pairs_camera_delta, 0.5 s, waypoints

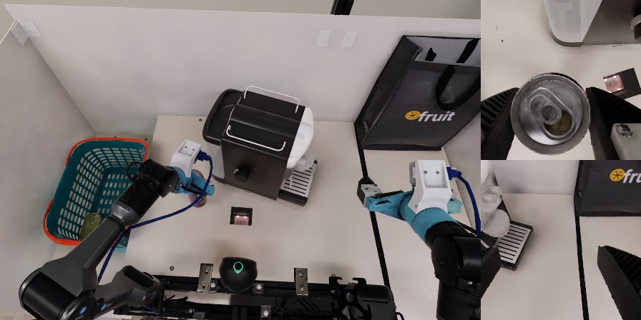R 330 51 644, 6 -36 93, 100 1 -6, 93. L -129 62 833, 16 9 98, 93 33 -18, 56. Camera 1072, 1 -51 -86

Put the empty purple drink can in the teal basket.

R: position x=+0 y=+0 z=+0 | L: position x=-135 y=-74 z=-34 rotation rx=+6.0 ry=-6.8 rz=-14.8 grip=-7
